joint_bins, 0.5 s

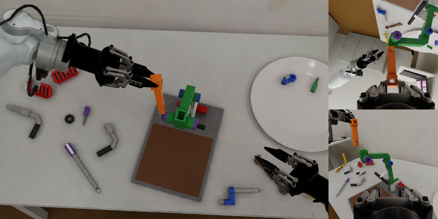R joints -21 -2 -55 113 73 18 -21, 418 -208 220, 58 73 -36, 73 -67 -16, 35. L joints -57 -60 131 -79 61 21 -68, 511 54 365, -8 -93 -35, 95 3 -30, 24. Camera 113 -1 1092, 42 3 -91, 8 -100 0

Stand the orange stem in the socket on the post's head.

128 128 128 128 128 128 128 104 120 117 119 123 163 147 143 0
